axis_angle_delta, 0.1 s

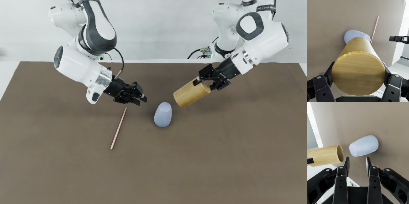R 520 -77 173, -1 72 -69, -9 -69 -72, 37. L 472 161 196, 8 -69 -71, 9 -71 70, 79. Camera 1035 -52 876, -59 3 -81, 2 100 2

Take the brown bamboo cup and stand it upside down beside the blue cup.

right position: 0.7 -3.4 -4.1; rotation: -0.98 0.06 -0.19 16.4; gripper: 3.6
left position: 1.6 -1.2 -1.7; rotation: 0.99 0.14 0.00 17.6; gripper: 3.8
